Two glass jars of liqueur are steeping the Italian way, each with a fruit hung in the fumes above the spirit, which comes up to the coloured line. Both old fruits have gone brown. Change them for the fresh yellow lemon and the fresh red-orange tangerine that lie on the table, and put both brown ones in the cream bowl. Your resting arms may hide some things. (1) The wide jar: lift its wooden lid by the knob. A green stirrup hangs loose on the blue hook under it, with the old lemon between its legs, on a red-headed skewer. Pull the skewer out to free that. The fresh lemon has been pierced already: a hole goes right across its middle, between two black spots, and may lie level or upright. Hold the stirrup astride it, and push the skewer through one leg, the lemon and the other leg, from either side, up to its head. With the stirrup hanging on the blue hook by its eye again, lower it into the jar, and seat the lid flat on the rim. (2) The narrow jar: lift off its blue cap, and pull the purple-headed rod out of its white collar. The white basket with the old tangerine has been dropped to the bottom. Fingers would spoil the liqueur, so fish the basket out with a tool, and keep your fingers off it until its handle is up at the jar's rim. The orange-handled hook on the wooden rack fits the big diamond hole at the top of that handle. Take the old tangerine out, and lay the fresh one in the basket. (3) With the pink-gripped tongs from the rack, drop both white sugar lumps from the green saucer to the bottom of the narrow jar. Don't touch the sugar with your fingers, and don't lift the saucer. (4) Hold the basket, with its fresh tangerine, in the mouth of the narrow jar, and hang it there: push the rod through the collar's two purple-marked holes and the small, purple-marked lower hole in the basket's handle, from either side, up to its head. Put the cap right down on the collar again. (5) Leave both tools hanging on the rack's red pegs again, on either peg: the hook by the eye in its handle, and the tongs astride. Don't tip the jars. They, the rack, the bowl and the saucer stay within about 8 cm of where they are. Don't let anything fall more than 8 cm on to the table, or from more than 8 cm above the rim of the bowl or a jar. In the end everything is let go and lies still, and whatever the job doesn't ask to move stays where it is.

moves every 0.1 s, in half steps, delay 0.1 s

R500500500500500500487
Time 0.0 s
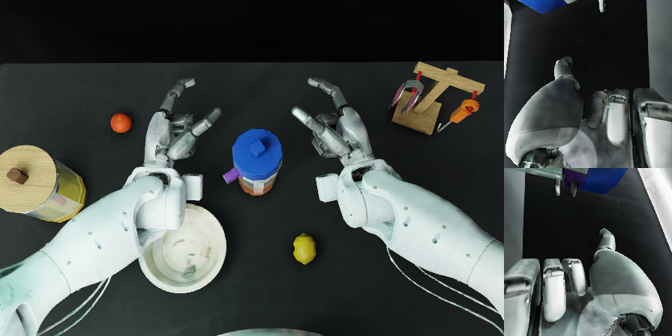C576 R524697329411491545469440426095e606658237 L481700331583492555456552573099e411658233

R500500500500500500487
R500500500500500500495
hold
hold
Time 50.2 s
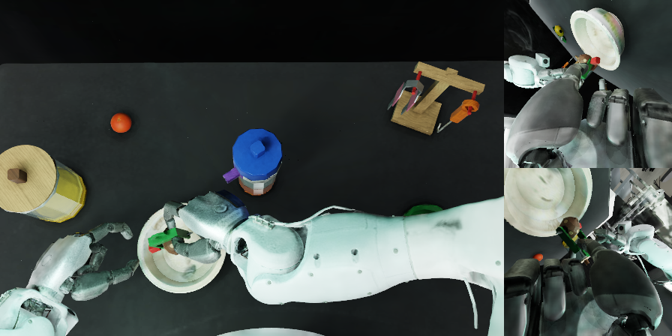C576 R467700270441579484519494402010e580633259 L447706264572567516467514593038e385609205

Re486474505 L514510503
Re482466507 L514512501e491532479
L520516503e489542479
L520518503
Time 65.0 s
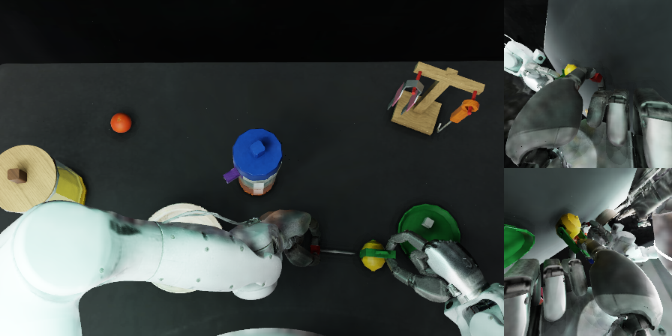C576 R567722262422560517480502402010e632635198 L534732265551576460498547588010e444634257

R500504498 L500504500
hold
Le508494502
Le508494502
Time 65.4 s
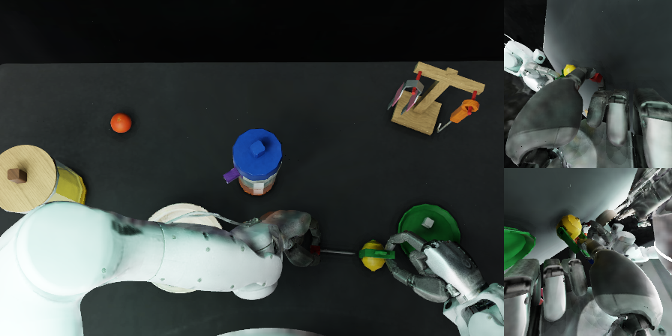C576 R567722262422560517480502402010e632636198 L534732265551576460498548588010e444634257

hold
hold
hold
hold
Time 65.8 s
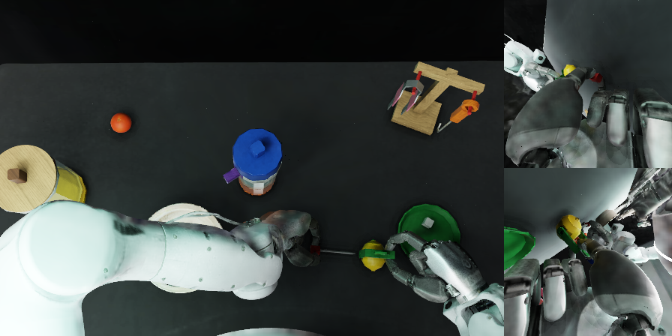C576 R567722262422560517480502402010e632636198 L534732265551576460498547588010e445634258

L502500498500498502493
R500502500498498500492 L506500498
L506500498
hold
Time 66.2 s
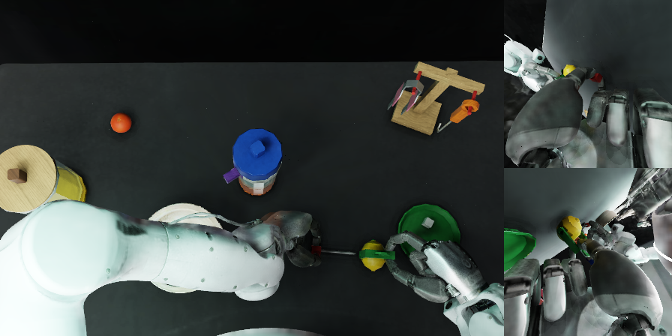C576 R567722262422560517480502402010e632636198 L534732265551576460497547588010e446634258

L502500498
L504500498
L506500498
L508500501
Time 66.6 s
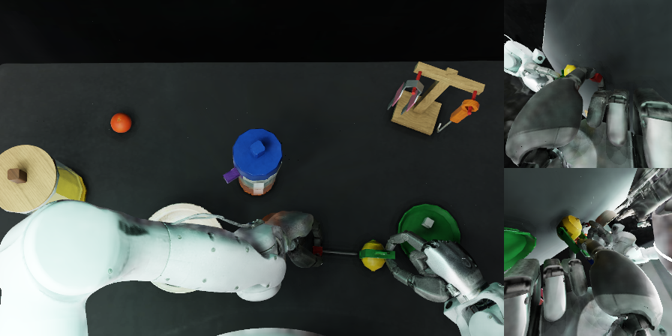C576 R567722262422560517480502402010e632636198 L535732265551576460497548588010e446634258

L508500501
L508500499
L506500498
L506500498
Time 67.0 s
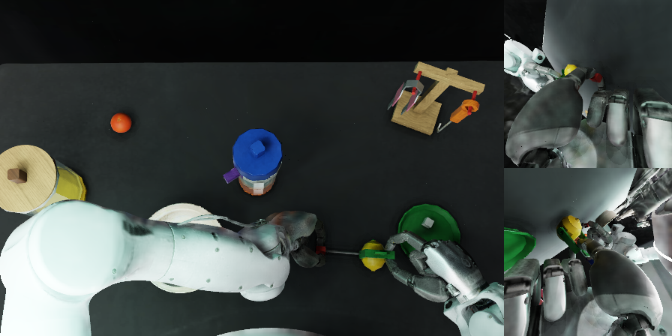C576 R567722262422560516481501402010e632636198 L536732265551576461497547588010e447634258

L506500498e512494503
L508500499e514494503
L508500499
L508500499
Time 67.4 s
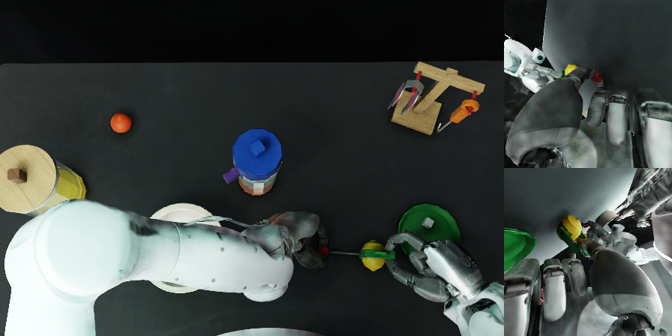C576 R567722262422560516481501402010e632636198 L538732264551576460497548588010e449633258

L506500500
L506498500
L506498500
L508500499
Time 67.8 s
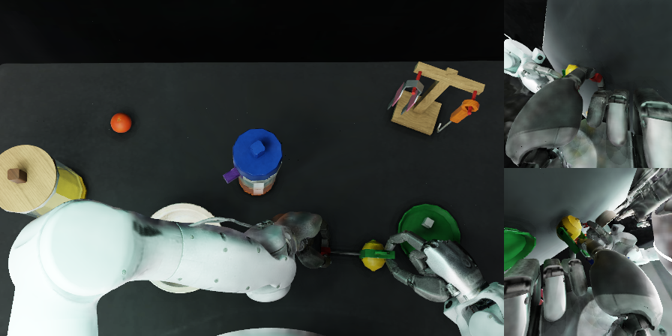C576 R567722262422560516481501402010e632636198 L539732264551576460497548588010e450634258

L508500499
L508500501
L506500500
L506498498
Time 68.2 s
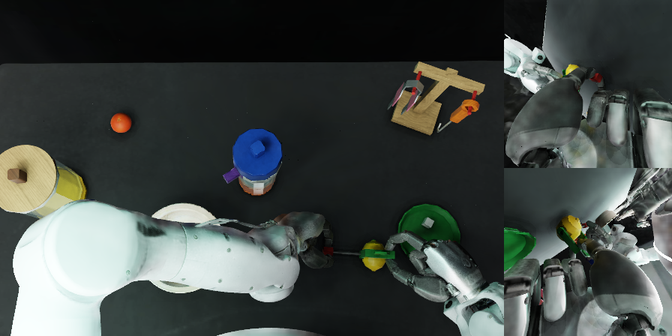C576 R567722262422560516481502402010e632636198 L540733264551576460497548588010e451634258

L508498499
L508500501
L508500501
L508500499
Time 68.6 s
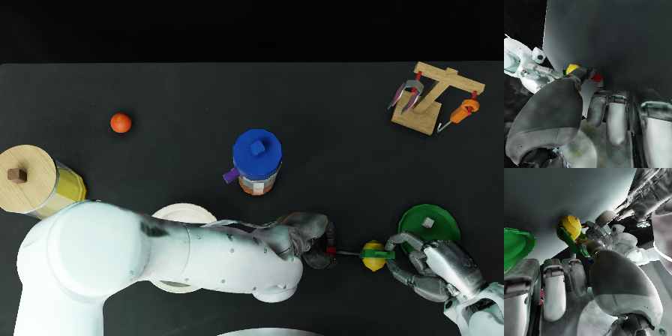C576 R567722262422560516481501402010e632636198 L542732264551576460497548588010e452634258

L506498498
L506500500
L508500501
L508498499
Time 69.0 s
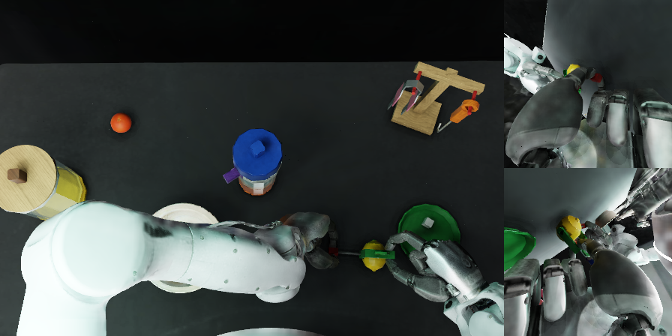C576 R567722262422560516481501402010e632636198 L543733264551576460497548588010e453635258

L508498499
L508500501
L506500500
L506500498
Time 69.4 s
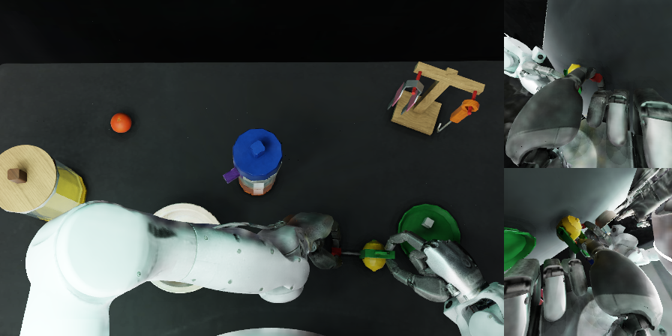C576 R567722262422560516481501402010e632636198 L544732264551577460497548588010e454635258

L508500499
L508498499
L508498499
L508500501
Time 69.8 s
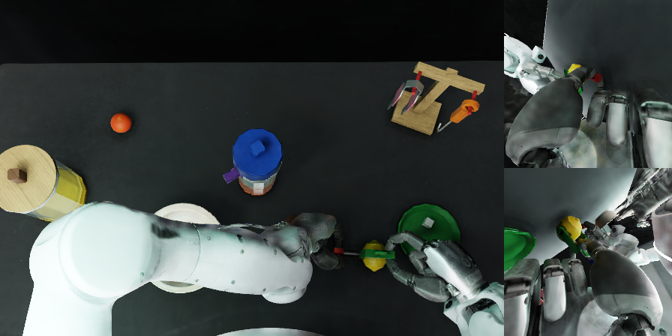C576 R567722262422560516481501402010e632636198 L545732264551576460497548588010e455635258

L506500500
L506500498
L508500499
L508500499
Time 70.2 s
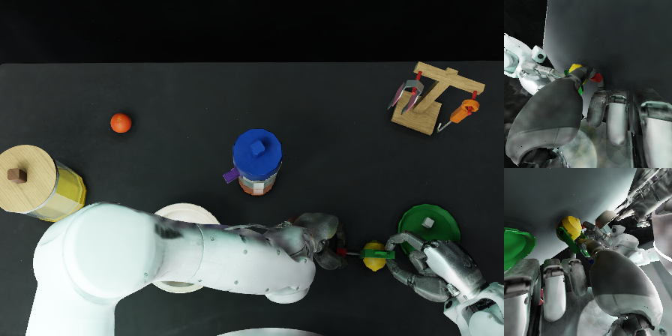C576 R567722262422560516481501402010e632636198 L547732264551576461497548588010e456636258

L508498499
L508498499
L506500500
L506500500
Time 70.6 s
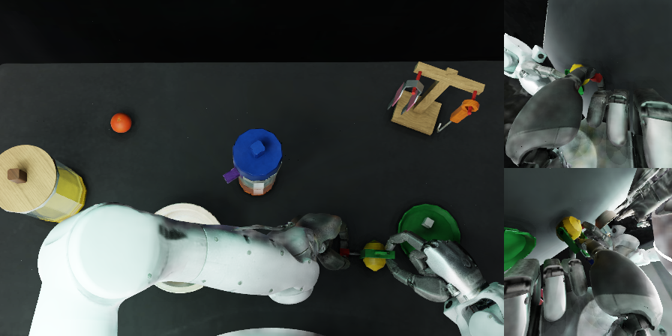C576 R567722262422560516481501402010e632636198 L548732264551577461497548588010e457636258

L508500499
L508500499
L508500499
L508498499
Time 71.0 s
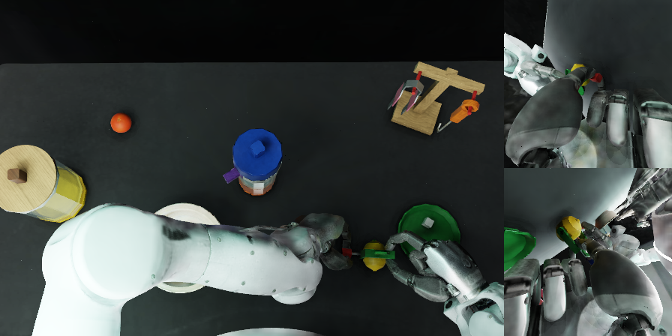C576 R567722262422560516481501402010e632636198 L549733263551576461497547588010e458636258

L506498500
L506500500
L508500499
L508500499
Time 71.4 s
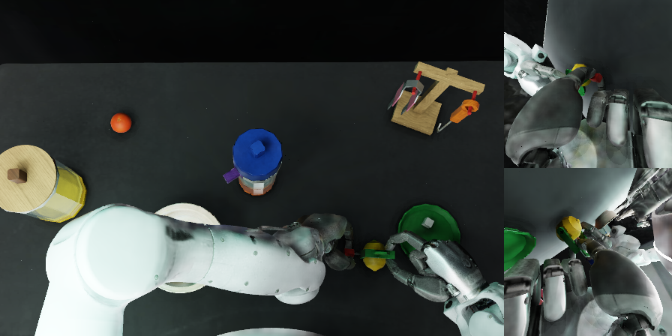C576 R567722262422560516481501402010e632636198 L551732263551576460497548588010e459637257

L508500499
L508500499
L506498500
L506498500
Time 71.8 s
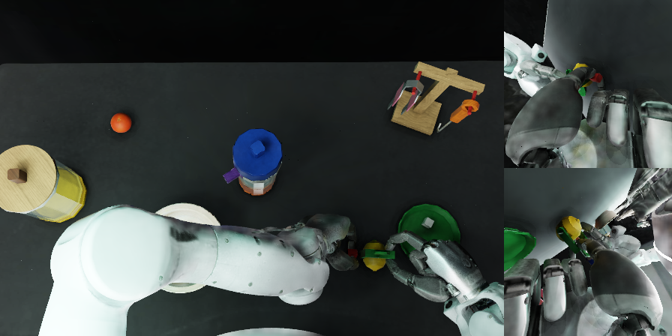C576 R567722262422560516481501402010e632636198 L552732263551576461497548588010e460637257

L508500499e498510498
L508500499e500510498
L506500500
L508500499
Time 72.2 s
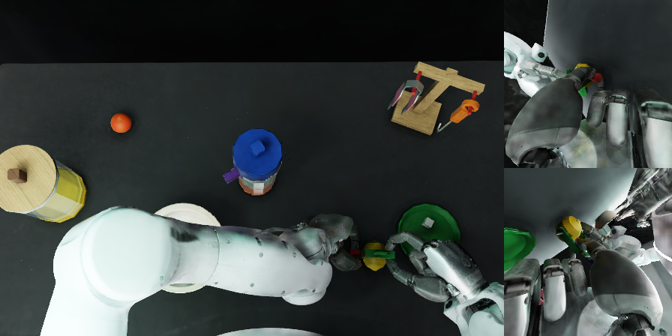C576 R567722262422560516481501402010e632636198 L553732263551576461497548588010e460638257

L506500498
L504498500
L504498500
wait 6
L502498498502498498529
L502498498502498498529
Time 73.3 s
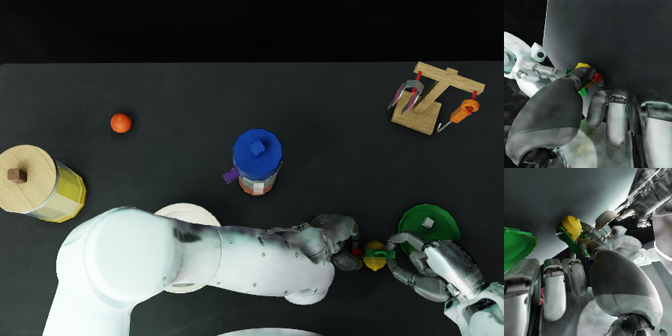C576 R567723262422560516480501402010e632636198 L554733263551577461496547588012e461638257

L502498498500500500521
hold
hold
hold
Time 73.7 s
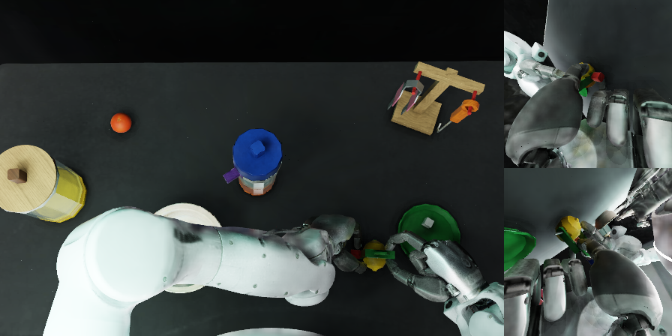C576 R567722262422560516481501402010e632636198 L555732263551577461496547588034e461638257

hold
L479482511
L461462522
L469472518500500500508
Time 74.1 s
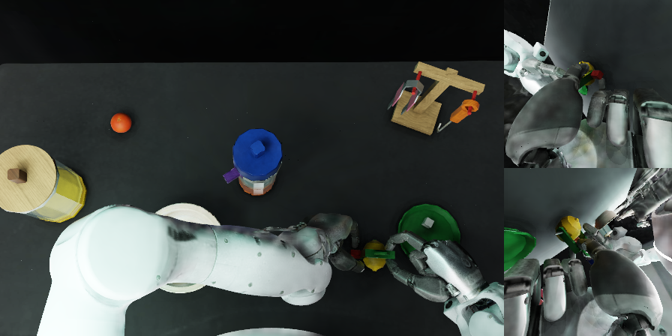C576 R567722262422560516481501402010e632636198 L552730264551577461496547588034e459636257

L484488507500500500508
L490494501500500500505
L490496503
L490496503
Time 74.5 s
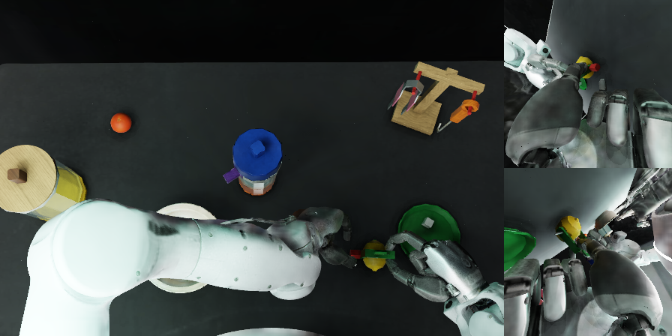C576 R567722262422560516481501402010e632636198 L548727266551577461496547588041e455633258

L492496503
L494498502
L494498502
L494496502
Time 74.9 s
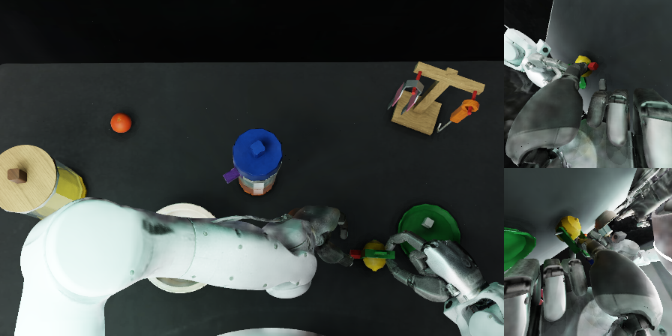C576 R567722262422560516481501402010e632636198 L546726267551577461496547588041e453632258

L494496502e502486502
L494498502e502486502
L494496502
L494496502
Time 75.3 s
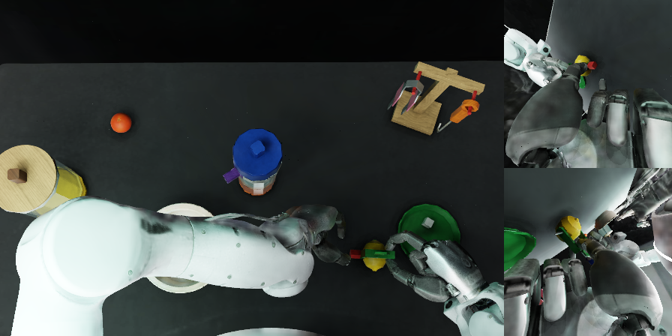C576 R567722262422560516481501402010e632636198 L545725267551577461496547588041e453630259

L494496502
L494498502
L494498502
L496498502
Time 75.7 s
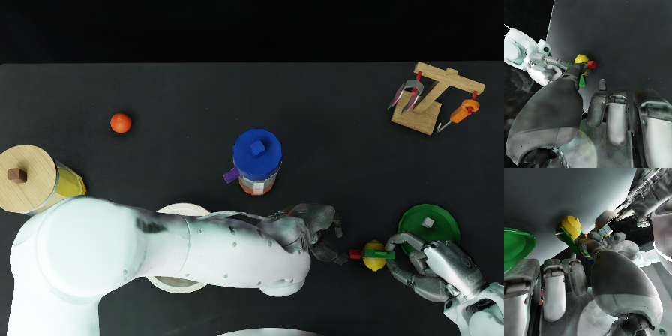C576 R567722262422560516481501402010e632636198 L544725267551577462496547588041e452629259

hold
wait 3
L498496498498502498500e492502499
L492486494494502494500e472506498
L485474487491504489500e448510495
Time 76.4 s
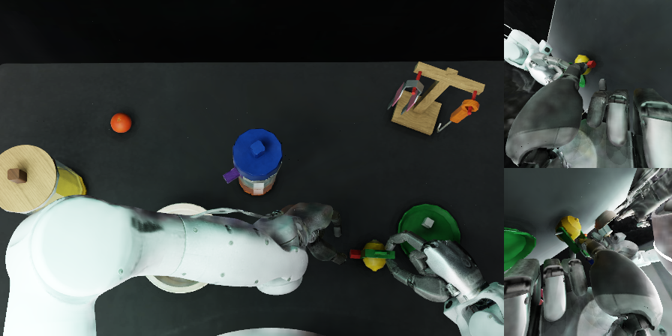C576 R567722262422560516481501402010e632636198 L543724267551576461497548588041e451629259

L477460487489504485500e425516489
L469446490489504481500e407518480
L458434495491506477500e394518467
L446426501497506478500e387518455
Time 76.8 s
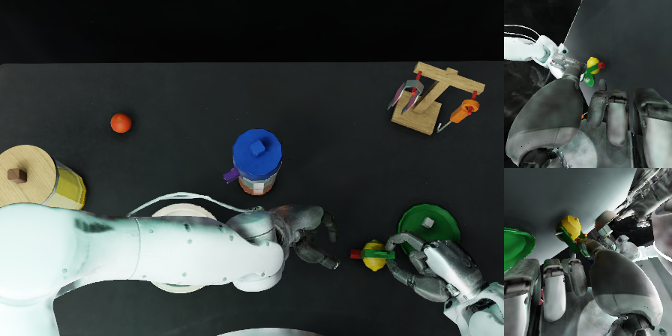C576 R567722262422560516481501402010e632636198 L537714264559566452507554584041e433632255

L434422506501504480500e385516443
L423424509507504482500e390510431
L417430509511504487500e399506424
L415438507512502493500e413502420
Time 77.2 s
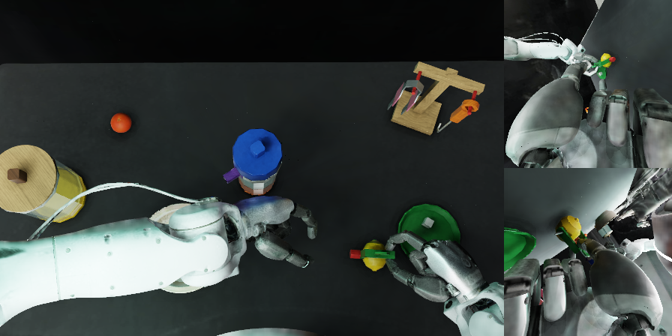C576 R567722262422560516481501402010e632636198 L523698265565558451519550584041e410635243

L420450505514500497500e427496423
L430462502514500501500e444494432
L448474499510502503500e461494449
L468486500506500500500e478496471
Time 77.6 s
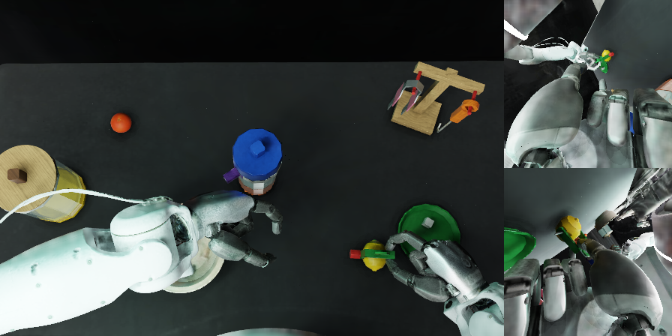C576 R567722262422560516481501402010e632636198 L508688265565562456521541589041e396635228

L488494499e491498487
hold
hold
hold
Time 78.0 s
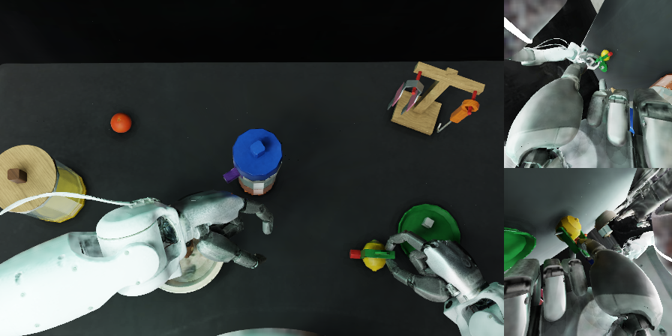C576 R567722262422560516481501402010e632636198 L505686265565562457521540589041e393634224

hold
L483502523506496500500e495500492
L427504580516486501500e480498465
L343508634530474506500e462494432
L258510649537464516500e454484403
L190508625536462528500e457474387
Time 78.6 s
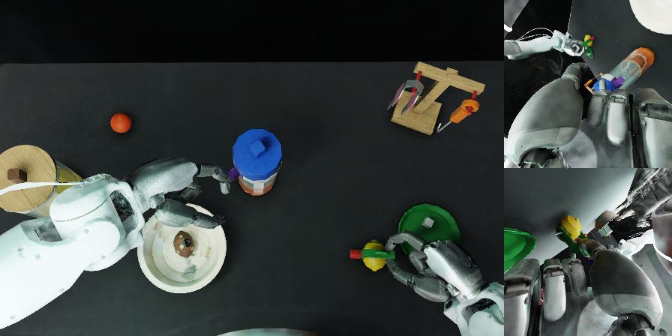C576 R567722262422560516481501402010e632636198 L481687285567570478507524597041e389633215

L306504558519478519500e478482433
L298498523512480525500e484476435
L223484509514476537500e485462415
L227476483510476537500e489458417
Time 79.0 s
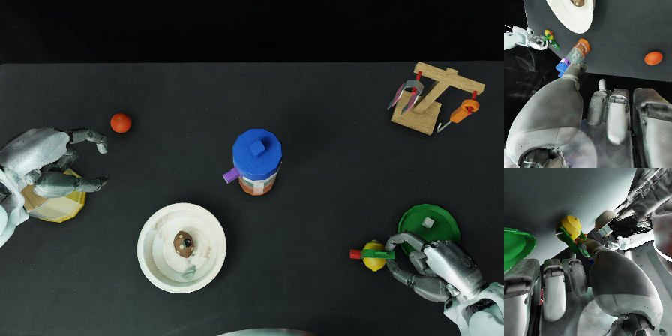C576 R567722262422560516481501402010e632636198 L429687299553584502485507599042e383628198

L333478476504486524500e497474450
L439490488501494510500e499488482
L490498497
hold
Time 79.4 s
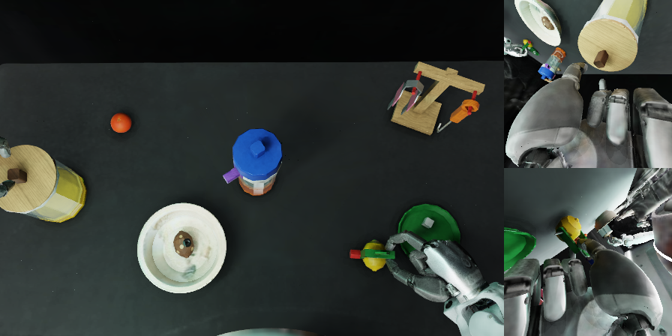C576 R567722262422560516481501402010e632636198 L399684296540591509476500597042e382623188

hold
hold
L500506500
L500512500
L502522498500504500500
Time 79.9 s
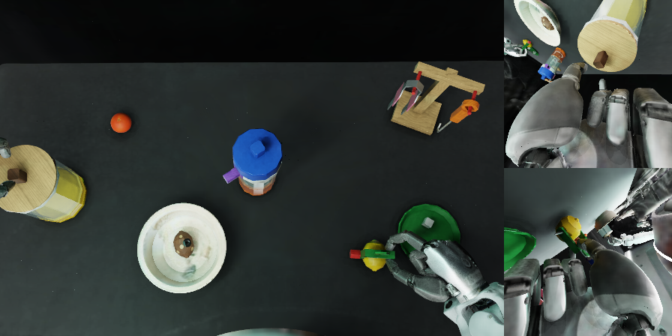C576 R567722262422560516481501402010e632636198 L399684296540591510476500597042e382623188

L502528498
L502530500500504498500
L502528500
L502522498
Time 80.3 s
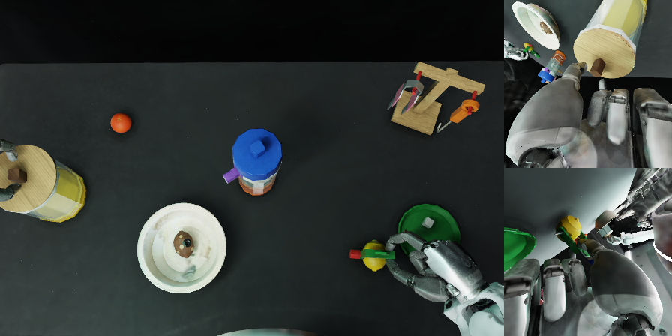C576 R567722262422560516481501402010e632636198 L399689295541591509478500598042e382624190

L502518498500502500500
L500510500
hold
L500500500500502500460
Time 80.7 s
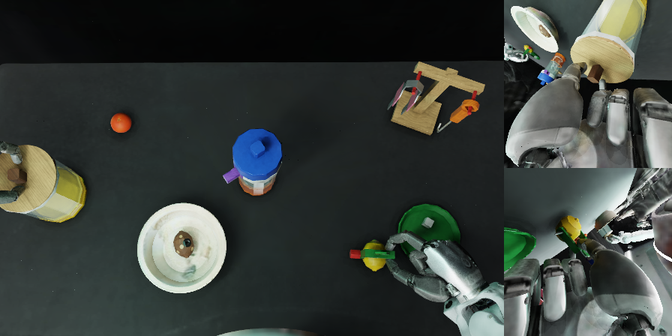C576 R567722262422560516481501402010e632636198 L399693295541591509479500598042e382625191

L502500500500502500460
L502500500500500500485
L500502500500500500486
L500502500500500500486
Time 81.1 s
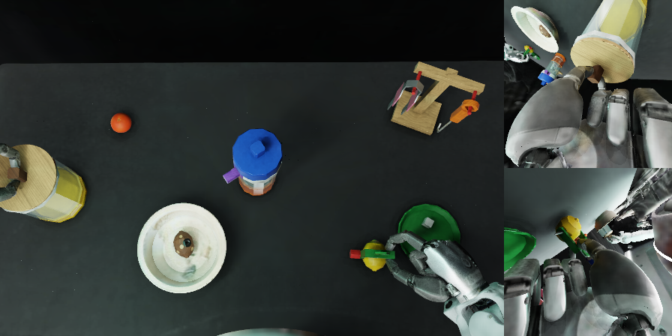C576 R567722262422560516481501402010e632636198 L399693295541591509480500598017e382625191

hold
hold
L500488498
L500476498
L498456502
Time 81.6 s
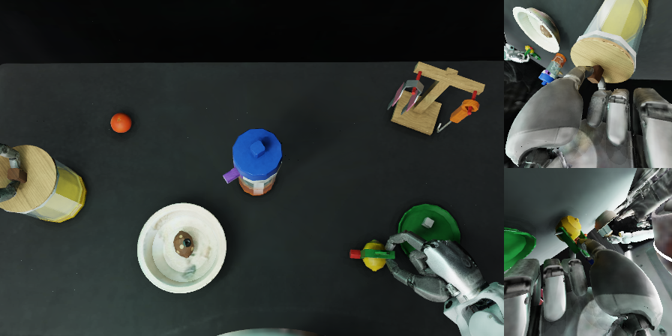C576 R567722262422560516481501402010e632636198 L400691295541591508480500598017e382625191

L498442502
L498450502
L500466502
L500484500
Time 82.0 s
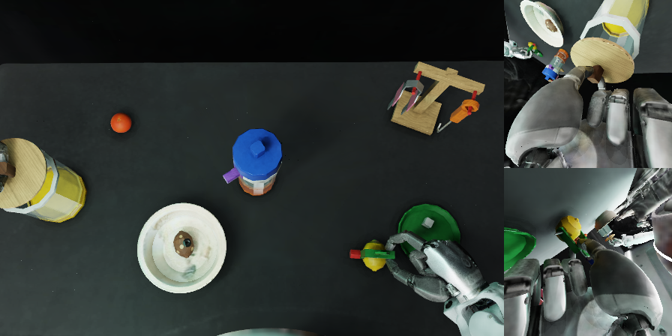C576 R567722262422560516481501402010e632636198 L400682295541591508480500598017e382623188

L498494500
hold
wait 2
L529490510502508498490e499504510
L610470529513528491490e502514534
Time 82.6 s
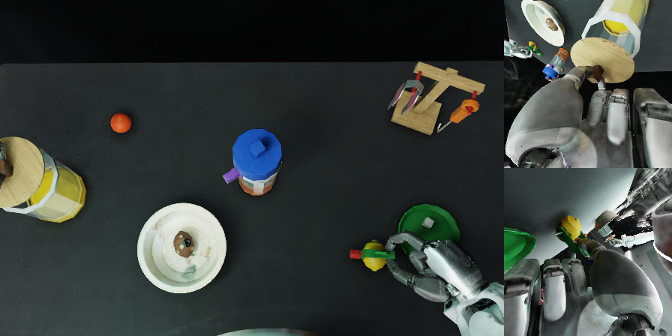C576 R567722262422560516481501402010e632636198 L400680296541591508481500598017e382623189

L712438539523556483490e504524564
L785404522533576478490e512526591
L820376480540590476490e523522608
L688424474523556487490e516512567
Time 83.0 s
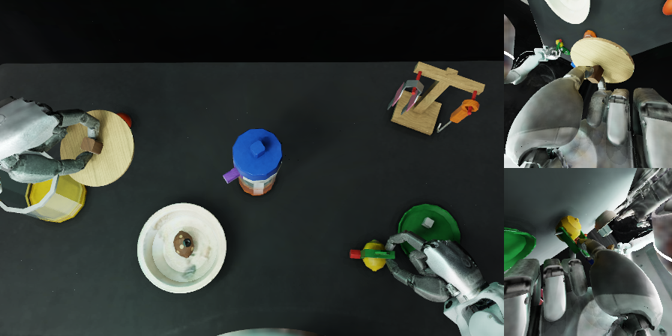C576 R567722262422560516481501402010e632636198 L448665300555583503524481595017e384627202

L676422441525556490490e524506568
L732392384535580486490e536500590
L722390350537586484490e546494595
L653424363529568490490e542490573
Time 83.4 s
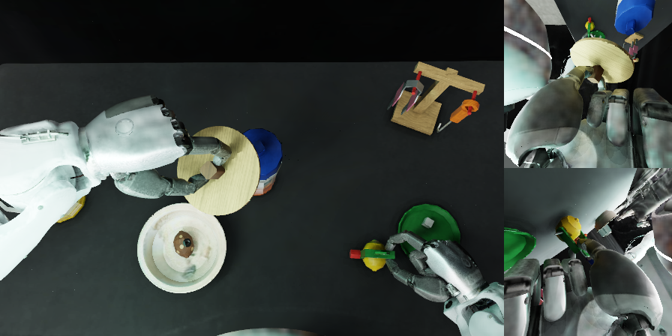C576 R567722262422560516481501402010e632636198 L493644282562578490564458565017e390628219

L582460411518540495490e527492544
L530484464506516498490e511496517
L506496494
hold
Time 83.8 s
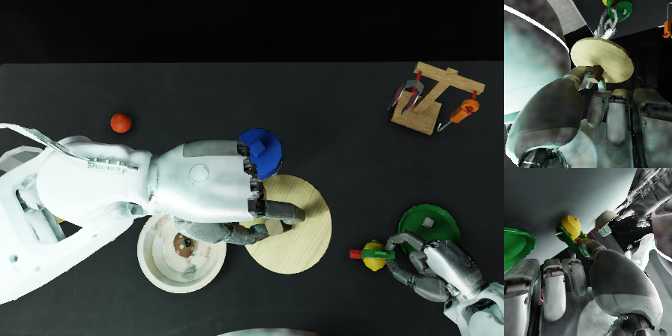C576 R567722262422560516481501402010e632636198 L509637266561577483576450542017e395627228

hold
hold
R491492509502498502493e500502502
R470472532504494506493e498508508
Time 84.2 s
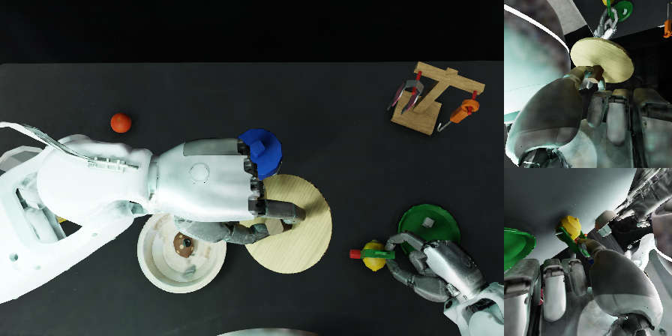C576 R567722262422560516481501402010e632636198 L509636267561577482576450542017e395627228

R440444558503486512493e495512518
R417416575505478516493e494516528
R401388580509472517493e492518536
R391364575511466513493e489514543
